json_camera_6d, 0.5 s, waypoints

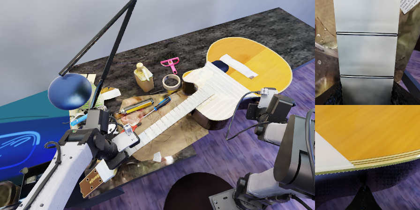R 416 -2 735, 22 -39 89, 97 11 -20, 0. L -130 183 641, 26 39 88, 59 66 -47, 43. Camera 717, -10 -55 -83
{"right": {"position": [0.416, -0.002, 0.735], "rotation": [0.021, -0.916, -0.400, 0.974, 0.108, -0.198], "gripper": 0.000}, "left": {"position": [-0.130, 0.183, 0.641], "rotation": [0.763, -0.644, 0.060, 0.592, 0.657, -0.467], "gripper": 0.043}}

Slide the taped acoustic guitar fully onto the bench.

{"right": {"position": [0.426, -0.025, 0.747], "rotation": [-0.020, -0.913, -0.406, 0.987, 0.047, -0.155], "gripper": 0.000}, "left": {"position": [-0.107, 0.160, 0.656], "rotation": [0.732, -0.682, 0.009, 0.609, 0.647, -0.459], "gripper": 0.000}}
